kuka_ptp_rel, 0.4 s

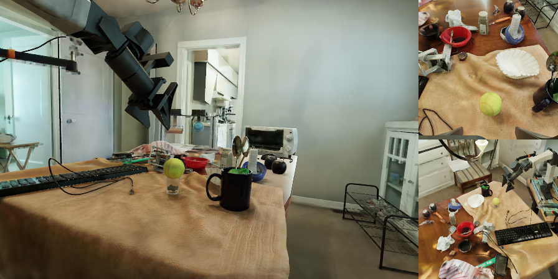R joints 16 97 84 -26 1 0, 448 130 216, 75 21 -62, 27 -96 0, 74. Camera 177 -388 235, 67 74 -9, 74 -67 5

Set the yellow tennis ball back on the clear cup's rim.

PTP_REL {A1 0.02, A2 0.23, A3 0.30, A4 -0.13, A5 0.02, A6 0.02}
GRIP(73.8)
